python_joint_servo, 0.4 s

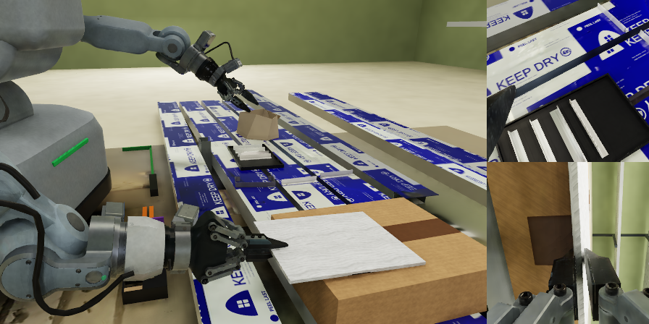R joints -67 41 -25 76 -37 -11 45, 432 -281 163, 95 25 -16, 16 4 99, 8. L joints 93 -64 -46 -107 -17 25 23, 417 338 228, 78 -20 -59, -25 -97 0, 101. Camera 379 -722 448, 1 94 -34, 100 -1 0
right.servo_j([-1.170, 0.721, -0.431, 1.324, -0.643, -0.189, 0.792])
right.gripper.move(0.008)
left.servo_j([1.627, -1.121, -0.804, -1.866, -0.289, 0.431, 0.398])
left.gripper.move(0.101)

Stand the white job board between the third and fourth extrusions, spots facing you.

right.servo_j([-1.213, 0.613, -0.403, 1.506, -0.604, -0.255, 0.739])
right.gripper.move(0.000)
